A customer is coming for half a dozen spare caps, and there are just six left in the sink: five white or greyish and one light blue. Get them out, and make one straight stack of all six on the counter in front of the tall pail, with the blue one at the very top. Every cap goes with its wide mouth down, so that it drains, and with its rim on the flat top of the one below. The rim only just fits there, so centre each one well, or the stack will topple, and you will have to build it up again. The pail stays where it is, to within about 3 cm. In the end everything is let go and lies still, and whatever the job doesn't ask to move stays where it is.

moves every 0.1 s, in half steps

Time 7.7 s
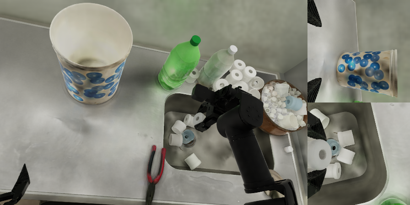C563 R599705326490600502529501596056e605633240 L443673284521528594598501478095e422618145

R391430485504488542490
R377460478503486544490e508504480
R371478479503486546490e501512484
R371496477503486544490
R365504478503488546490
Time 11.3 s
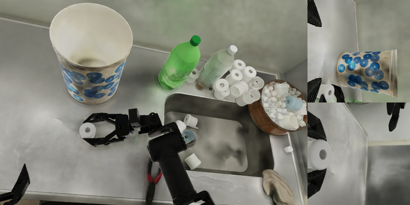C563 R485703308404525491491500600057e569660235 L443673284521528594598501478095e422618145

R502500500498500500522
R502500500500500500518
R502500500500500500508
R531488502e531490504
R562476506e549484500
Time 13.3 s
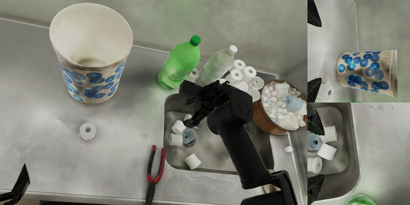C563 R588705333490599509522493597077e603632243 L443673284521528594598501478095e422618145

R594578532506510456500
R565594518504508467500
R544594514504506477500
R526574509501504484500
R515554503498504488500
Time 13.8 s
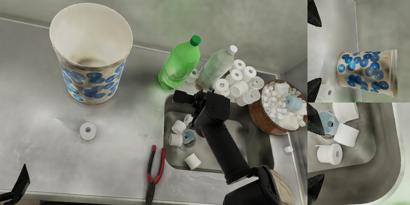C563 R603725338516598512525484596077e596637248 L443673284521528594598501478095e422618145

R505524505
R498506502
R498498502
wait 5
R529506492507498513500
R560512482513498526500
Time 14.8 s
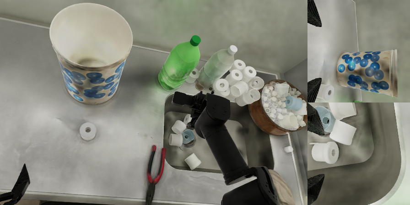C563 R604727339510598516524482595077e595637248 L443673284521528594598501478095e422618145

R590532472511502524500
R585550475509502523500
R545564489505502513500
R521570504
R489556515
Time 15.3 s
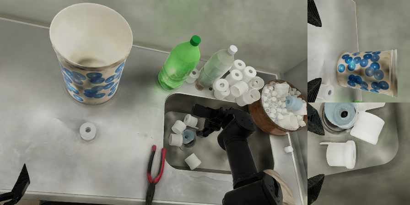C563 R617741336498598522527480594077e595637249 L443673284521528594598501478095e422618145

R490538512
R486516513
R474502511
R467498511e512516477
R472502502
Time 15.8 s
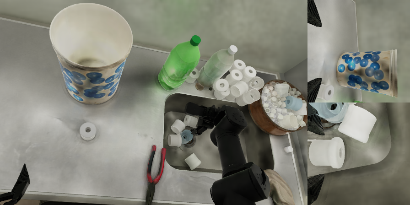C563 R613744339498598522527479594077e588637255 L443673284521528594598501478095e422618145

R487502498
R497502496
R504502497
R504502497
hold
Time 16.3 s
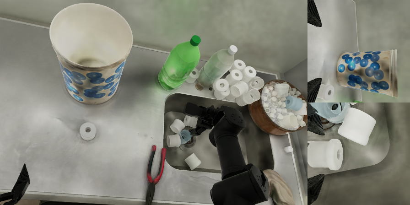C563 R612745338498598522527480594077e588638254 L443673284521528594598501478095e422618145

hold
hold
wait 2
R500500500500500500462 L500500500500500500483
R500500500500500500462 L500500500500500500483
R500500500500500500469 L500500500500500500486e451492512
